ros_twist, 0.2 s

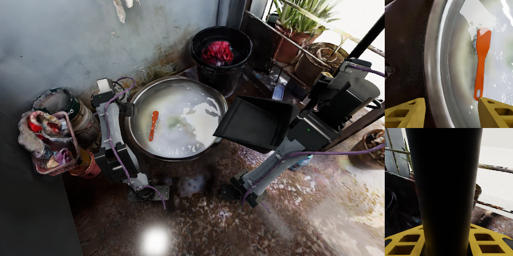R 219 -401 563, 89 -44 -11, -44 -90 1, 22. L 344 328 233, 45 1 -89, 0 -100 -1, 43. Camera -171 1 958, 50 1 -87, 0 -100 -2

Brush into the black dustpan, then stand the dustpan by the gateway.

right_twist: {linear: {x: -0.200, y: -0.174, z: 0.017}, angular: {x: 0.00, y: 0.00, z: -0.76}}
right_gripper: {position: 0.000}
left_twist: {linear: {x: 0.000, y: 0.000, z: 0.000}, angular: {x: 0.00, y: 0.00, z: 0.00}}
left_gripper: {position: 0.045}
